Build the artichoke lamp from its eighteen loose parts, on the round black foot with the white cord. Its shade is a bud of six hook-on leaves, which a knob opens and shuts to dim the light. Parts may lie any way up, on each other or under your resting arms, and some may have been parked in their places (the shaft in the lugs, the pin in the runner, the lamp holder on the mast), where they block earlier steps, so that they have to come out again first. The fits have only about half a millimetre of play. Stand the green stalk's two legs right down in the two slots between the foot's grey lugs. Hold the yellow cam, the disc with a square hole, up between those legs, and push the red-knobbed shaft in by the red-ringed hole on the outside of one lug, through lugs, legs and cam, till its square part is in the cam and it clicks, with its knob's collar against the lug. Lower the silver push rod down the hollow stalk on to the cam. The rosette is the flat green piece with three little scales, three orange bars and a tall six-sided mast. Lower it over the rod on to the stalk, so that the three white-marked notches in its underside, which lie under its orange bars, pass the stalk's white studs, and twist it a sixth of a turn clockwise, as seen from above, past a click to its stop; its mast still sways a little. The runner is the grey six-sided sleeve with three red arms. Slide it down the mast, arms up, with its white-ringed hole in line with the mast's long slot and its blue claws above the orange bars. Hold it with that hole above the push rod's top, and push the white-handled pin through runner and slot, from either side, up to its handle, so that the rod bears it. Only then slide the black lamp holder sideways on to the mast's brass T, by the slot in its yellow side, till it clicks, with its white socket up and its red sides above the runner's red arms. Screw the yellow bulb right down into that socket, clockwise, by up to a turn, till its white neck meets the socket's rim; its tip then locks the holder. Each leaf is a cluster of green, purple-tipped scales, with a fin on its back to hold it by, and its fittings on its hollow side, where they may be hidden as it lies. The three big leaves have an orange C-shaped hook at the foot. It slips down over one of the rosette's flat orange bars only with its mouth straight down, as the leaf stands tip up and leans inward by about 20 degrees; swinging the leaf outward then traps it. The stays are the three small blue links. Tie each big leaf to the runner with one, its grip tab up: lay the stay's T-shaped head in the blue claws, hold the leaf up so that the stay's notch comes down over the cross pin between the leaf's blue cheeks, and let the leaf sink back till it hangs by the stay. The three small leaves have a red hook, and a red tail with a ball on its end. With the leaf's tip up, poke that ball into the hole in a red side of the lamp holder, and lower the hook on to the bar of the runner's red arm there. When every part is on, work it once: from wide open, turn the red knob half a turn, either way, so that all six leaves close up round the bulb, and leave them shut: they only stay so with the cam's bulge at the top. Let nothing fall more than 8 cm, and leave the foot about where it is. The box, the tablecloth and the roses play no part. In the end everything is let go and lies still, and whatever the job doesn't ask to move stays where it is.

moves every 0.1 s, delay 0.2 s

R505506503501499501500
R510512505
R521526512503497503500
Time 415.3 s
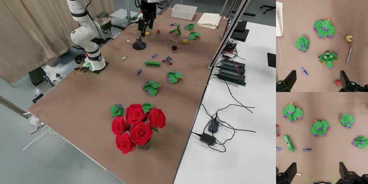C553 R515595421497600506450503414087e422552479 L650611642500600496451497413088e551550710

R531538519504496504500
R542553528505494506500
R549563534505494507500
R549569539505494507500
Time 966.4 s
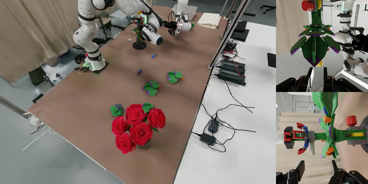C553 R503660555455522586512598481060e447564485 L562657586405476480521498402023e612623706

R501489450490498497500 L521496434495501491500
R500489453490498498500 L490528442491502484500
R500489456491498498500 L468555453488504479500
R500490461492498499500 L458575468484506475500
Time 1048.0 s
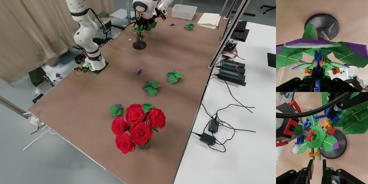C553 R508659561475587543588539474023e420550500 L523662586432571485521500402009e545553697

hold
L500499501499499506491
L501498501498498511491
L501497501496497516491
L502498500496496519491
L500501499497497515491
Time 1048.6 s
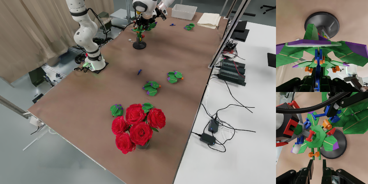C553 R508659561475587543588539474023e420550500 L524660586427567483522500402009e546553697

L498503498498499510491
L496503496499500506491
L494502496499500504491
L494500495499500504491
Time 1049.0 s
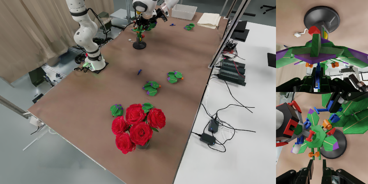C553 R508659561475587543588539474023e420550500 L525660587421559481524500403009e549553696

L494500495499499504491
L495500495499499504491
L495501496499500503491
L495501496499500503491
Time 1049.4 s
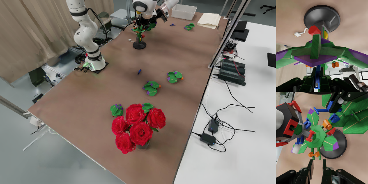C553 R508659561475587543588539474023e420550500 L525660587421558480524500403009e549554696

L495501496
L495501496500500503491
L495501496500500503491
L495501496500500503491
L495501496500500503491
L495501496
L496501496
L496501496
L497500496
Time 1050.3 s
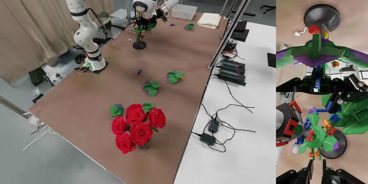C553 R508659561475587543588539474023e420550500 L524660587420557480524500403009e550554696

L498499496
L498498497
L498498497
L498498498
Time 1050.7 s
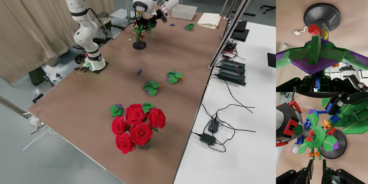C553 R508659561475587543588539474023e420550500 L524661587420556480524501403009e551554695

L498498498
L498499498
L498499498
L498499498
L499499498
L499499498
L499499498
L499499498
L499499498
L499499499
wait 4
L499500500
L498500499500500501491
hold
hold
hold
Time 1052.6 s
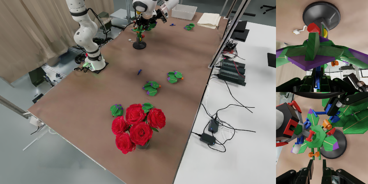C553 R508659561475587543588539474023e420550500 L523660586419556480524500403009e551554695

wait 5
L499501500
L498502500
L497503500
L496504499
L497504499
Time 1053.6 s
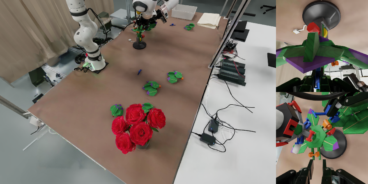C553 R508659561475587543588539474023e420550500 L523660586419555480524501403009e551555695

L499503499
L500503499
L500503499
L500503499
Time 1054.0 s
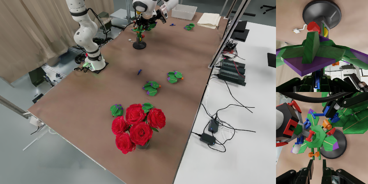C553 R508659561475587543588539474023e420550500 L522661586419555481524501403009e552555694

L500503499
L500503499
L500503500
L500502500
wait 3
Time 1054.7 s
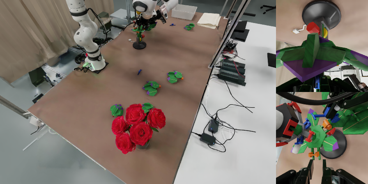C553 R508659561475587543588539474023e420550500 L522661586419555480524501403009e552555694

hold
L499501500
L497502500
L496503500
L495504500
L495503501
L496503501
L497502502
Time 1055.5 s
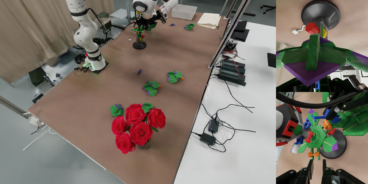C553 R508659561475587543588539474023e420550500 L521662585419555480524500403009e552555694

L499502502
L499502502
L499502502
L499502502
L499502502
L499502502
L499502502
L499502502
L499502502
L499502502
L498499501500501501491
L498497500500500502491
L498496500
L498496500500500501491
L497493500
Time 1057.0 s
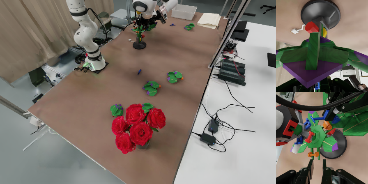C553 R508659561475587543588539474023e420550500 L521662585419555480524500403009e552555694

L496490500
L494488500501501500491
L493486499501501498491
L493487499
L493487500
L495488500
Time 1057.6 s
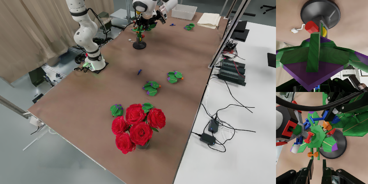C553 R508659561475587543588539474023e420550500 L520661585419555480524500403009e552555694

L495489500
L495489500
L495489500
L495489500
L495489500
L496490500
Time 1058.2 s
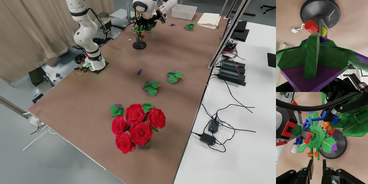C553 R508659561475587543588539474023e420550500 L520661584419555480524500403009e551555694

L497492501
L498495501
L500497501
L501497501
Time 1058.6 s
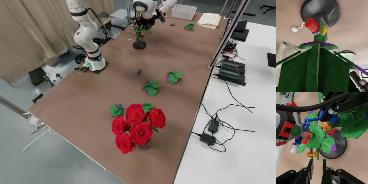C553 R508659561475587543588539474023e420550500 L518659584420557480524500403009e549554695

L501497501
L501497501
L501497501
L501497501
L501497501
L501497501
L501497501
L501497501
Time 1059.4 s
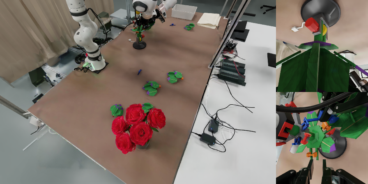C553 R508659561475587543588539474023e420550500 L518659584420557480524501403009e549554695

L499496501500502501491
L496494500499503502491
L496494500499503502491
L496494499499503502491
L497495499499503502491
L497495498499502502491
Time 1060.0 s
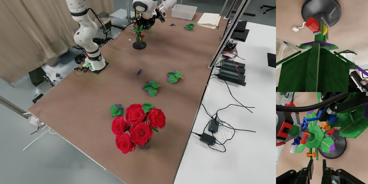C553 R508659561475587543588539474023e420550500 L518659585420557481523501403009e549554695

L497495498499502502491
L497495498499502502491
L497495498499502502491
L497495498499502502491
L497495498499502502491
L497495497
L498495497
L498495496
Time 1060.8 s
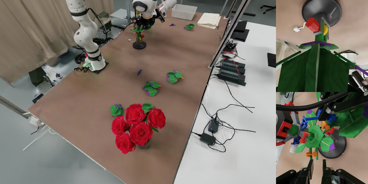C553 R508659561475587543588539474023e420550500 L518659585419557482522501402009e549554695

L498495496
L499495496
L499495496
L499496496
L499496496
L500496496
L500496496
L500496496
L500496496
L500496496
L500496496
L500497496
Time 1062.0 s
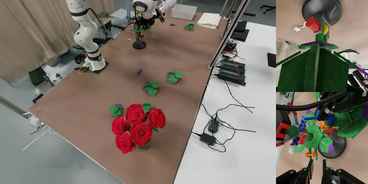C553 R508659561475587543588539474023e420550500 L517658585419556483521501402009e550554694

L501497497
L502498497
L502498498
L502498498
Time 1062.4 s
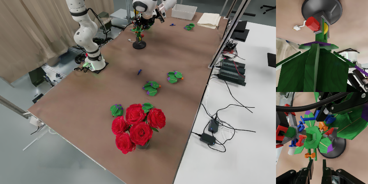C553 R508659561475587543588539474023e420550500 L517658585418555483521501402009e550554694

L502498498
L502498498
L502498498
L502498498
L502498498
L502499498
L502499498
L502499498
L502499498
L502499498
L502499498
L502499498
L502499498
L502499498
L502499498
L502499498
L502499499
L502500499
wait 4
L503501500
L504501500500498499491
L504502501
L504503502501497498491
L504504502
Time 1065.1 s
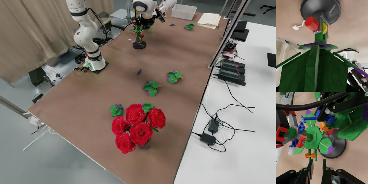C553 R508659561475587543588539474023e420550500 L518658584418555482521500402009e550554694

L504505503501498500491
L504506504
L503506504501499501491
L503507504
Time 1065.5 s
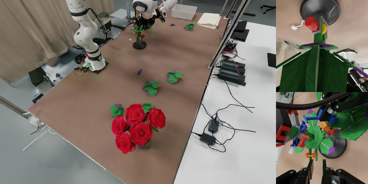C553 R508659561475587543588539474023e420550500 L519658584419555481522500403009e550554694

L502508504
L501508504
L501509504
L500509504
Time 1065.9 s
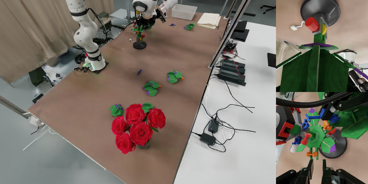C553 R508659561475587543588539474023e420550500 L520659584419555481523500403009e551555694

L500509504
L499509504
L499508504
L498508504
L498508504
L497508504
L497508504
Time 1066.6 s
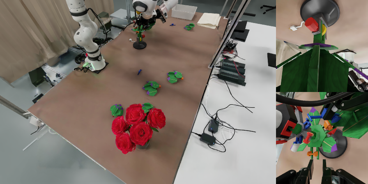C553 R508659561475587543588539474023e420550500 L521659584419555480524500403009e551555694

L497508504
L497508504
L497508504
L497508504
L497507504
L497507504
L497507504
L497507504
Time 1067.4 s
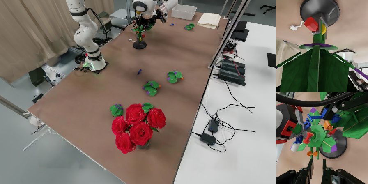C553 R508659561475587543588539474023e420550500 L521659584418554480523500403009e552555694

L498506503501502499491
L499506502501504499491
L499506501501506498491
L500506500501508498491
L500506500501507498491
L500506500502506498491
L500506501502504498491
L500506501502503498491
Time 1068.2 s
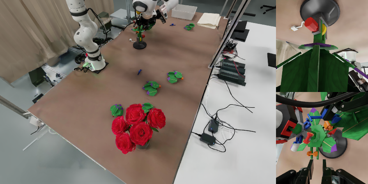C553 R508659561475587543588539474023e420550500 L521659584417554483520500402009e553556693

L500506501502503497491
L500506501502503497491
L500506501502503497491
L500505501502503497491
L500506501502503497491
L500505501502502498491
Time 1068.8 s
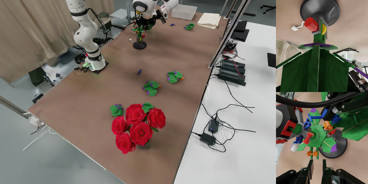C553 R508659561475587543588539474023e420550500 L521659584417554484519500402009e554556692

L500505501
L500505501
L500505501
L500505501
L500505501
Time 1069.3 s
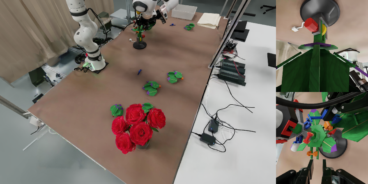C553 R508659561475587543588539474023e420550500 L521659584418555485518499402009e554556692

L500504501
L500503501
hold
hold
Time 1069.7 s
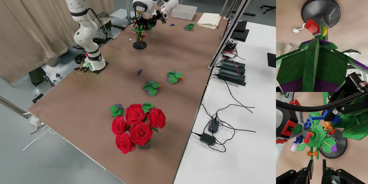C553 R508659561475587543588539474023e420550500 L521660584418555486517501401009e554557691

hold
hold
hold
L500501500
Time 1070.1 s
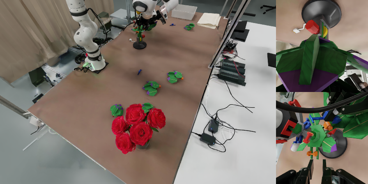C553 R508659561475587543588539474023e420550500 L521661584418555487517501401009e555557691

L501502501
L502503501
L502505501499500500491
L502504501
L502504501
L502504501
L502503501
L502503501
L502502501
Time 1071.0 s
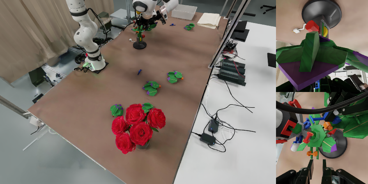C553 R508659561475587543588539474023e420550500 L521661584418555487517502401009e555557691

L502502501
L502502501
L502502501
L502502501
L502502501
L502502501
L502502501
L502502501
L502502501
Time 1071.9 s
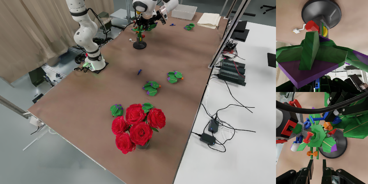C553 R508659561475587543588539474023e420550500 L521661584418555486517501401009e555557691

L501501501
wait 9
L501501501
L502501500
L503500500
L503499500
L504499500
L504498500
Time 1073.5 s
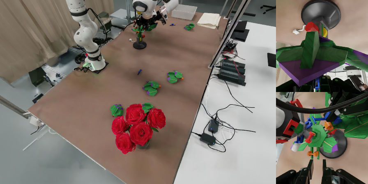C553 R508659561475587543588539474023e420550500 L522662584418555486517501401009e555557691

L506497500
L507495501
L508494501
L509493501
L508493501
L507493501
L507493501
L507493501
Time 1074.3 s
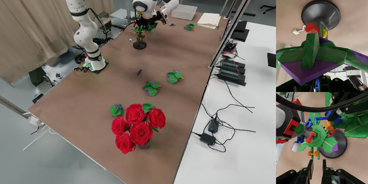C553 R508659561475587543588539474023e420550500 L522662584418555486517501402009e556557691

L506493501
L505494500
L502495500
L499496500
L498496500
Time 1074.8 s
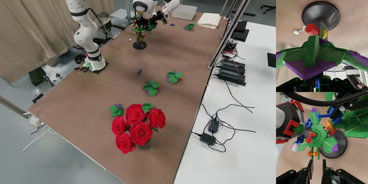C553 R508659561475587543588539474023e420550500 L524661584418555485518501402009e556557691

L498496500
L498496500
L498497500
L499497500
L499499500
